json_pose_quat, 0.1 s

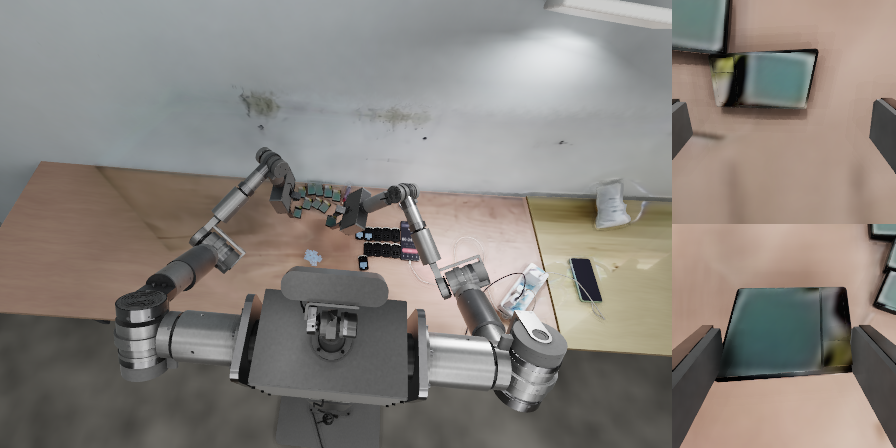R 518 36 85, 6 63 -77, 99 -11 -1, 48. L 580 206 55, -1 -21 -98, -100 3 0, 69. Camera -125 -10 1236, 48 3 -88, 9 -100 1
{"right": {"position": [0.518, 0.036, 0.085], "rotation": [0.227, -0.702, -0.628, -0.247], "gripper": 0.048}, "left": {"position": [0.580, 0.206, 0.055], "rotation": [0.077, 0.693, -0.713, 0.071], "gripper": 0.069}}

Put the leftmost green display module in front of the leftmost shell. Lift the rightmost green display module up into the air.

{"right": {"gripper": 0.037}, "left": {"position": [0.588, 0.203, 0.050], "rotation": [0.076, 0.700, -0.706, 0.071]}}
